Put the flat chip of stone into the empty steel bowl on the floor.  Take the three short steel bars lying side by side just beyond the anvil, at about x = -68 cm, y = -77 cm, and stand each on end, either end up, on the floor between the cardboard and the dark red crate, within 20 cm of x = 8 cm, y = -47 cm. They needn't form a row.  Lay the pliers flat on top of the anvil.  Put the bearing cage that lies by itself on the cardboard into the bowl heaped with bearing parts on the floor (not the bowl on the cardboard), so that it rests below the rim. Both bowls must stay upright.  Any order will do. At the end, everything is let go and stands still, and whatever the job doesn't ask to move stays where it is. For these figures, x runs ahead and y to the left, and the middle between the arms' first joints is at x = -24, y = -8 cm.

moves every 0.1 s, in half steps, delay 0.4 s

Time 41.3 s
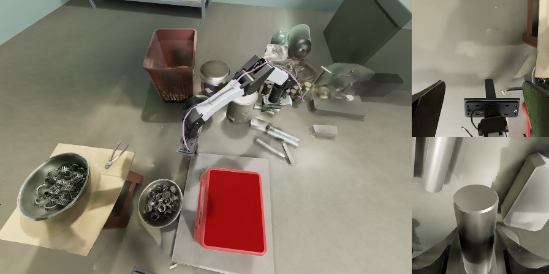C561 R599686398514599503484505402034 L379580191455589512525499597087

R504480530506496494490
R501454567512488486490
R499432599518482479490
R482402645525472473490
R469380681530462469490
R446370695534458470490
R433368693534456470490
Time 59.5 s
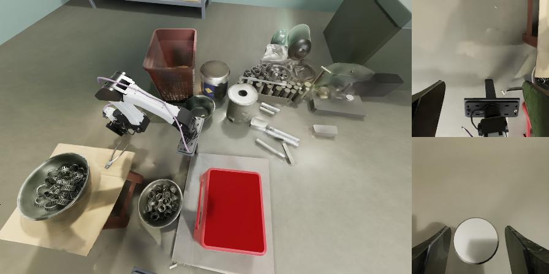C561 R370688368411538525527500596059 L379580191455589512525499597087

R663500516461532420482
R668504525457538421482
R669496529456544424489
R664478531454548429500
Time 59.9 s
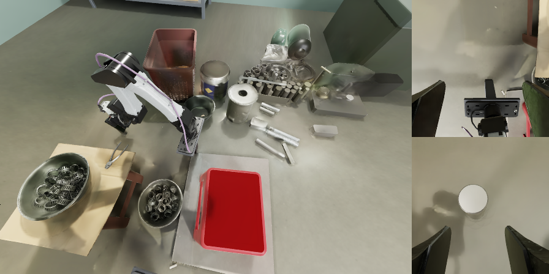C561 R381675367420555524530501595059 L379580191455589512525499597087

R665456528454552435500
R674444523452556438500
R690438515451560440500
R700432506450564443500
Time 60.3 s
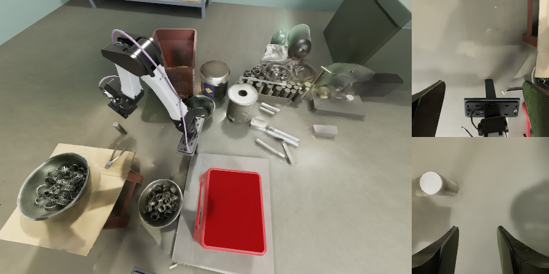C561 R393664378436570530547505588042 L379580191455589512525499597087

R711428500449568447500
R711424496450572451500
R713428493452576455500
R711430490453578461500
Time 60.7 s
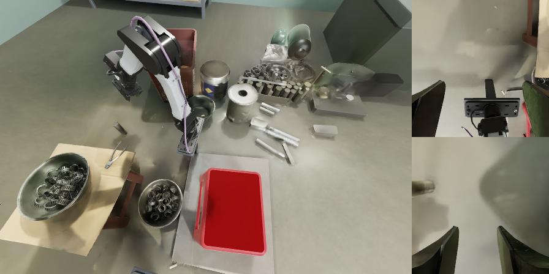C561 R407646393452580537570510570042 L379580191455589512525499597087

R710438492457580466500
R707444495461580471500
R702454501467582475500
R698464507470582478500
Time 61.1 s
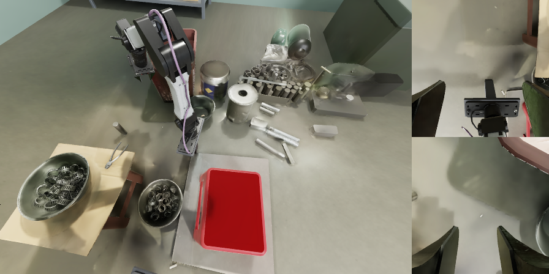C561 R427630405469585542589511543042 L379580191455589512525499597087

R696486507469582483500
R692506509468582485500
R692526500467580490500
R688532497470578493500
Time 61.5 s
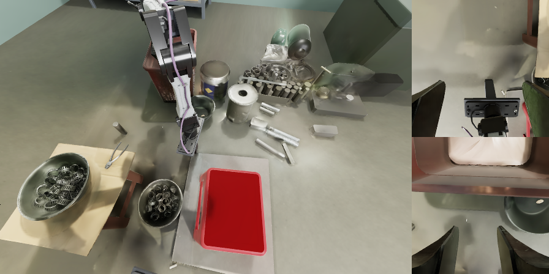C561 R455615420490586549599511502042 L379580191455589512525499597087

R687538487473578496500
R684542484475578500500
R682550476477576501500
R681554474482574504500
